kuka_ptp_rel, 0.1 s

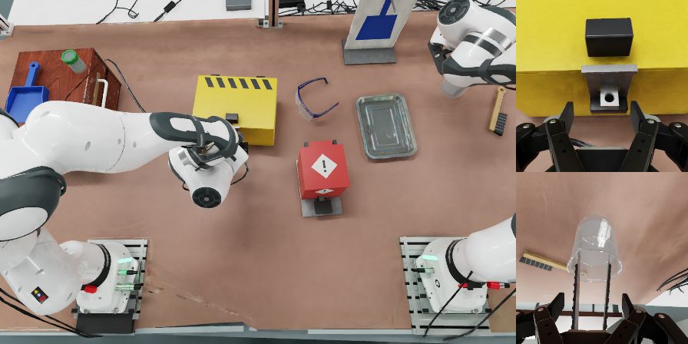R joints 2 21 -5 -116 -57 133 -59, 621 -680 164, 14 -64 -76, 99 17 4, 80. L joints -44 17 -8 -138 105 143 -143, 398 137 95, 75 -6 -66, -10 -99 -2, 66. Camera -39 5 1038, 32 4 -95, -1 -100 -5

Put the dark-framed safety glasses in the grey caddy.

R: GRIP(79.9)
L: PTP_REL {A1 0.09, A2 0.01, A3 0.06, A4 0.04, A5 0.00, A6 0.24, A7 0.08}
L: GRIP(66.2)
